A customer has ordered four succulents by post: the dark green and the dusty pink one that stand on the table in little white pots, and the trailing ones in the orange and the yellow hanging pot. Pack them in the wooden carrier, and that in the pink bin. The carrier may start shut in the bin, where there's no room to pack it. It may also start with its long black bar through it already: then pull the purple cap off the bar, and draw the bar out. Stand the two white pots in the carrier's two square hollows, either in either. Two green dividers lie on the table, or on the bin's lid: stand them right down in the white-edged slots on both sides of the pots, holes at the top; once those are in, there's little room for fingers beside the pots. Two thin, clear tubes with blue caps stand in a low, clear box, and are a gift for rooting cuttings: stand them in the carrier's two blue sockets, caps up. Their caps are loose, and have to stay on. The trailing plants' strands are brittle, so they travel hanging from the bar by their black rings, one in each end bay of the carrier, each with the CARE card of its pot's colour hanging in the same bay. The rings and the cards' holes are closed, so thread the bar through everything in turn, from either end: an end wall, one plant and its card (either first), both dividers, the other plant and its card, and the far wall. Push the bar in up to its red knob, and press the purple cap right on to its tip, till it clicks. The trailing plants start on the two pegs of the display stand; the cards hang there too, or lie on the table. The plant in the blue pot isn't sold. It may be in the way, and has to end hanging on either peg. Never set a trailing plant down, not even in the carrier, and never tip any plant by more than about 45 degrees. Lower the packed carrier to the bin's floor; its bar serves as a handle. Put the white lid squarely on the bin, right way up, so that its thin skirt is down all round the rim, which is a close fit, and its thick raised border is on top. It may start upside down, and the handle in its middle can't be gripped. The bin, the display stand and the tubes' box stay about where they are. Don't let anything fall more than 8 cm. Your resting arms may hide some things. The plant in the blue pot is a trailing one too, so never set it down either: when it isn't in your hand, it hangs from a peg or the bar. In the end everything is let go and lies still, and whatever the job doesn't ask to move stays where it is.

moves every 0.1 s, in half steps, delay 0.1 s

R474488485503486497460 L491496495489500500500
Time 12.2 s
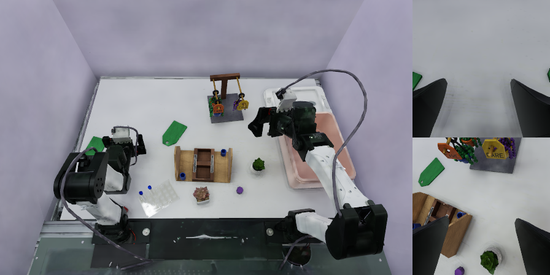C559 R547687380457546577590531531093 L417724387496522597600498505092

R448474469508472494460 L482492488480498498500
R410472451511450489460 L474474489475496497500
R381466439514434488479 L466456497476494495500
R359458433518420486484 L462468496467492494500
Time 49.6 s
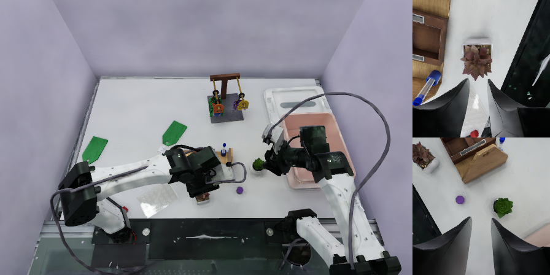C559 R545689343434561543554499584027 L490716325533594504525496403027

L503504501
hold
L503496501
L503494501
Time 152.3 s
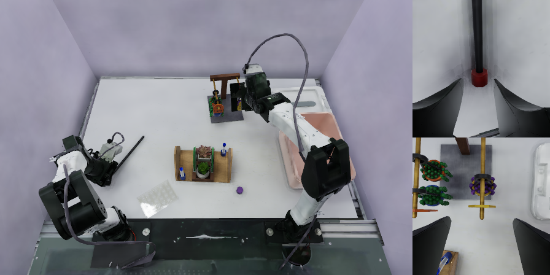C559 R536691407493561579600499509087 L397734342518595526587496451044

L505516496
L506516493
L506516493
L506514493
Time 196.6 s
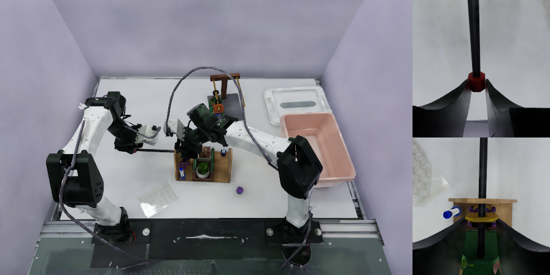C559 R474706361425566505507500600040 L428710363532595494496495400022

R506422493 L530500498
R520416511499514498500 L531500496
R536418524496528495500 L531500496
R563416552493556494500 L531502496
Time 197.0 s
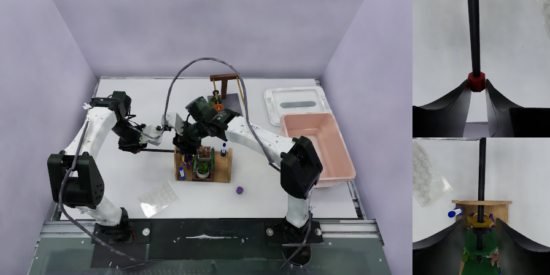C559 R473697362425566506508500600040 L432709363532595495495496400022

R582412578495580493500 L531502496
R602422600497600493500 L531504496
R608434609497608493500 L529504497
R607470607494610490500 L521504498
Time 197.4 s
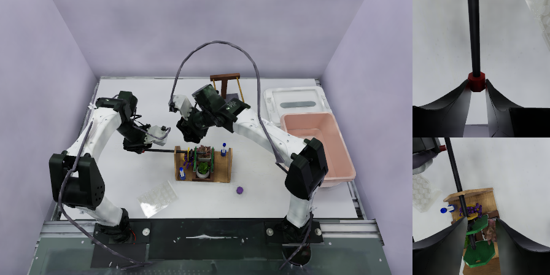C559 R483686373433568531544502590040 L437709362532595495495496400022

R605500608490610487500 L514504496
R609514606492610486500 L507504497
R610522608492610486500 L506504498
R610534604491610484500 L506502498
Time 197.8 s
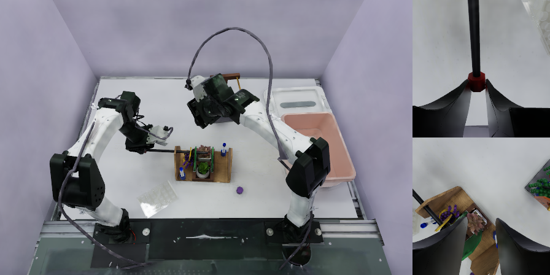C559 R495685387456571555580503560040 L438709362532595495496496400022

R611538601492608486500 L506502498
R594530586497590488500 L506502500
R581522570501574491500 L506502500
R560510545503550492500 L506502500
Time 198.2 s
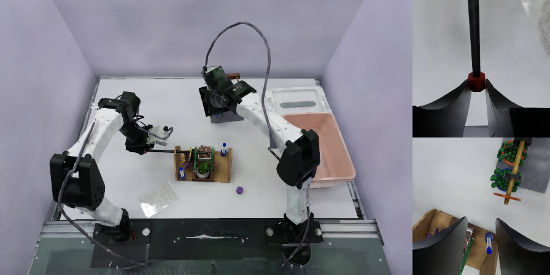C559 R506690399484575564597501523040 L438709362532595495497495400022

R541500526504534494500 L504502500
R533498517503522492500
R530498514503516492500
R527498513503514492500
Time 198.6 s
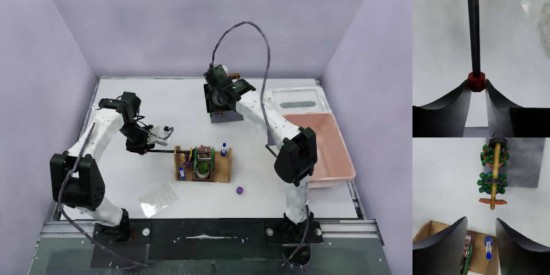C559 R508690401489574566599502514040 L438710362532594494497495400022

R526502511501512491500
R524502510501510493500
R518502508500508494500
R512504504
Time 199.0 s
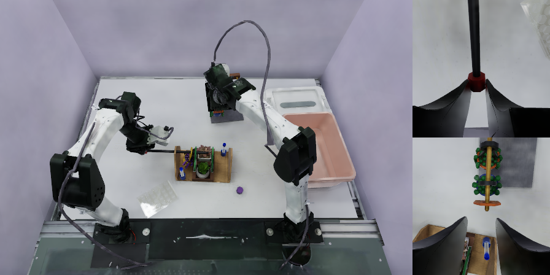C559 R510690402494574567600499509040 L438709362533594494497495400022

R504502500
hold
hold
hold
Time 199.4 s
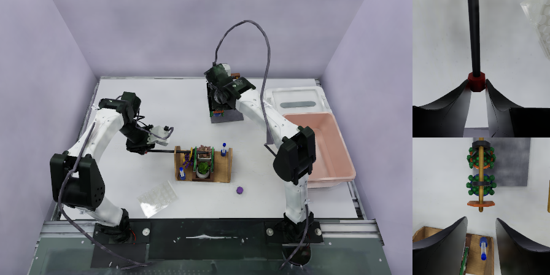C559 R511691402497574567600497508040 L438709362533594494497495400022

R496498500
R497498499
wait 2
R497510508501498502521
R494520516503498501521
R494520516503498501516
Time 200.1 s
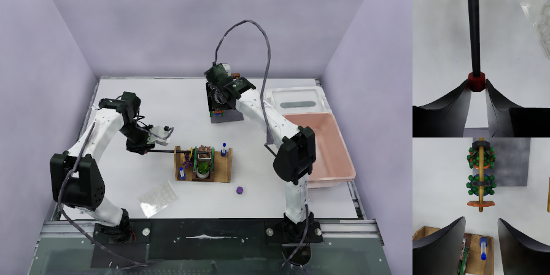C559 R511690403496574567600498508060 L439709362533594494497495400022

R495530519
R499538518
R501542517
R501536513
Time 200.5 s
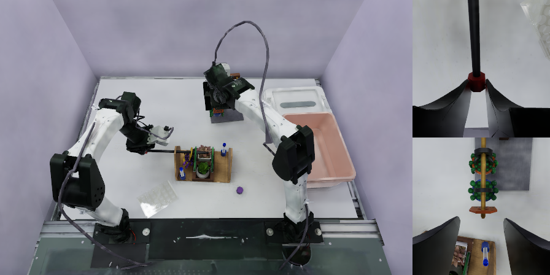C559 R510692405496573568600499507061 L439709362533594494497495400022

R498534510
R498532510
R499534509
R499538509
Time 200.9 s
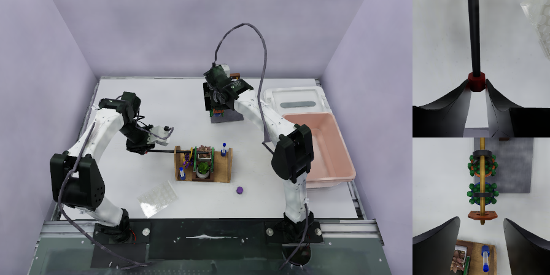C559 R510694406496573568600499507061 L439709362533594494497495400022

R501536508497496497500
R500530506497496497500
R500524504497496497500
R501518502497494499500
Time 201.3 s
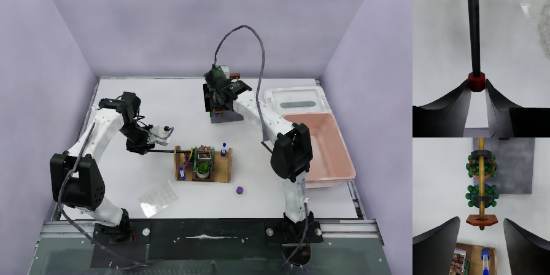C559 R510697407497574568600498506061 L439709362533594494497495400022

R501514502
R501512502
R500512500
R497510499
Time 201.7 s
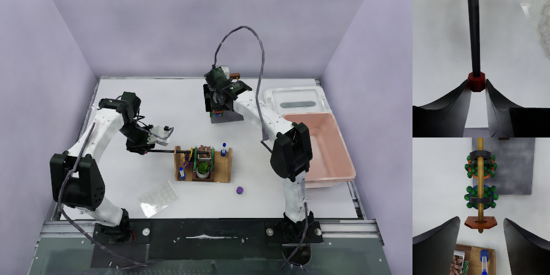C559 R511698408496574567600498508061 L439709362533594494497495400022

R497506497
hold
hold
hold
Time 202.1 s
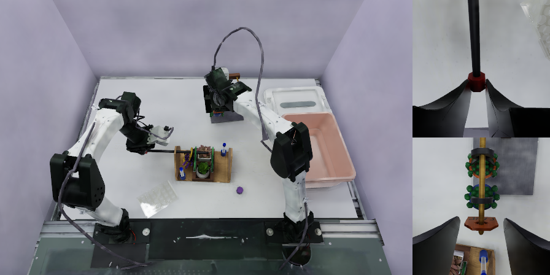C559 R510699407495574567600498509061 L439709362533594494497495400022

hold
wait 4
R500498500500502500460
R500498500500502500460
R500498500500502500460
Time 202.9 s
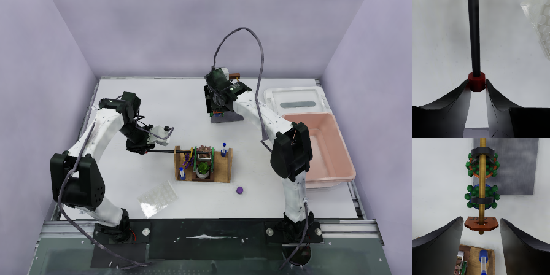C559 R510699407495574567600498509041 L439710362533594494497495400022

R500498500500502500460
R500496500500502500460
R500496500500500500460
hold
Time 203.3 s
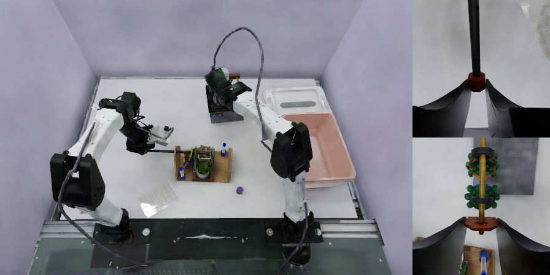C559 R510699407495574567600498509041 L439710362533594494497495400022

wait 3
R500486489507500501490
R497476482512500504490
R501476456512498502490
R507476434506496500490
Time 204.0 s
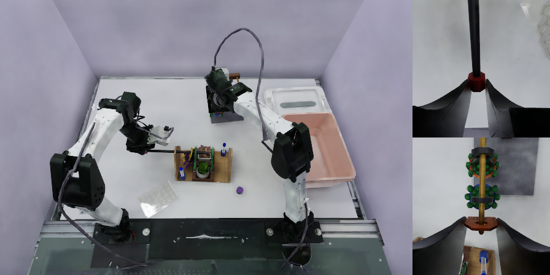C559 R510699407495573568600498509041 L439710362533594494497495400022

R501458415504468498490
R494438407502444499490
R489424405503418501490
R485418400505400502490
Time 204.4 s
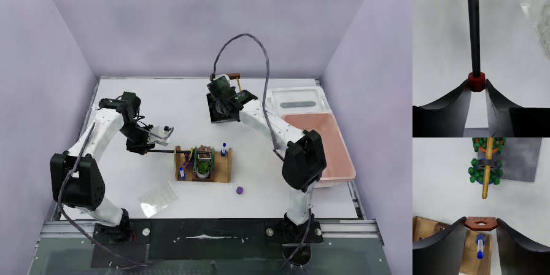C559 R511695395487574566598497522041 L439710362533594494497495400022

R481442393505388502490
R482470388504384500490
R481498387502382499490
R484514388501384497490
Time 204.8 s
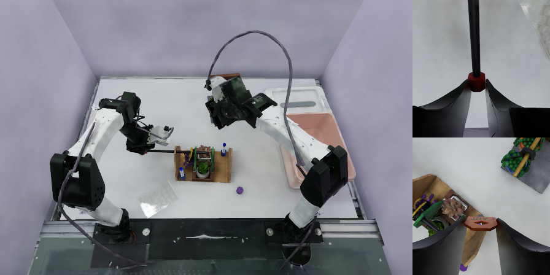C559 R509685382457572555577497564041 L439710362533594494497495400022

R486530389500386500490
R488538388498386501490
R488540399499400503490
R487536410498414505490
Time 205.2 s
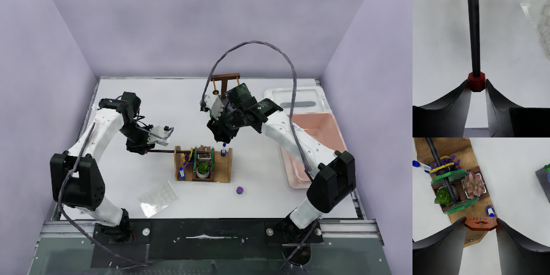C559 R507690368437574523532497595041 L439710362533594494497495400022

R489526433499440507490
R491514452499460507490
R495506467499474507490
R496502474499482507490
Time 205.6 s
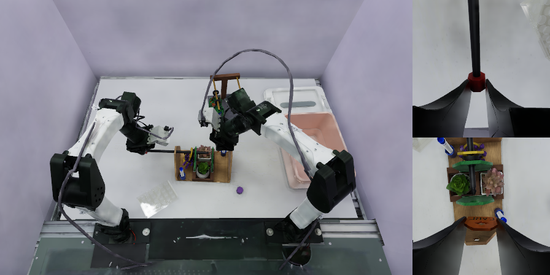C559 R506693363434574511512497599041 L439710362533594494497495400022

R496502476496488506490
R496502476496490506490
R498500479496492506490
R499496487498494505490
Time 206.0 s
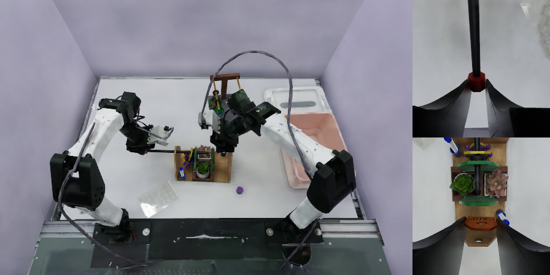C559 R506694360433573507508498600041 L439710362533594494497495400022

R498492494
R498496496
hold
hold
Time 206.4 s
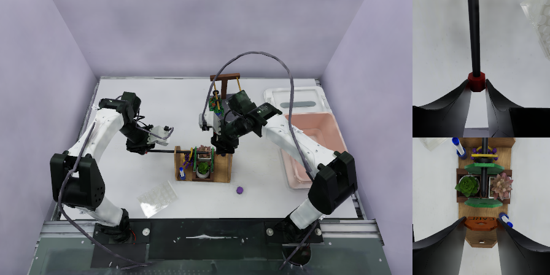C559 R506693359431572505506499600041 L439710362533594494497495400022

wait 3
R498512510504502500490 L504498500
R494524518507502501490 L507498501
R492534518507502501490 L512498502
R491534521508502503490 L515500500
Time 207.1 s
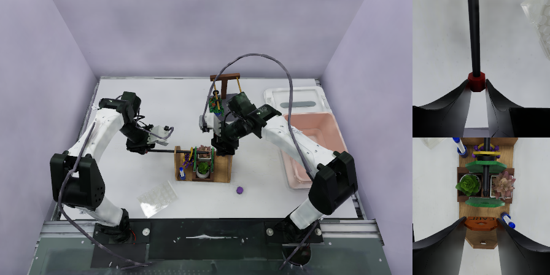C559 R506696359431572504506500600041 L439709362533594495496496400022

R490534522507502501490 L513500499
R491534521507502501490 L508500499
R491526521507502501490 L502500499
R493528520504502500490 L502500499
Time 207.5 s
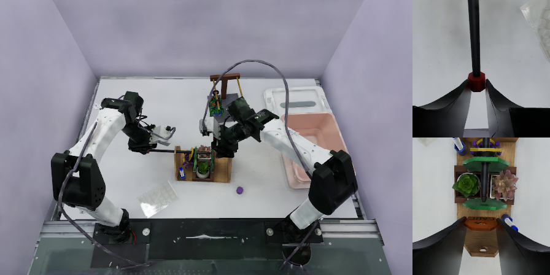C559 R506701359431572505506499600041 L440709362533594494496496400022

R492524518
R492526516
R492528512
R495530509
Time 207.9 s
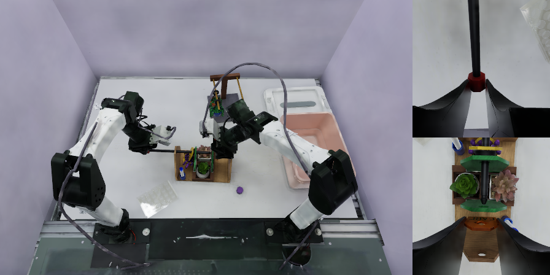C559 R506703359430572505506498600041 L441709362533594494496495400022

R496528506499502498490
R497522508
R494512511
R494510511
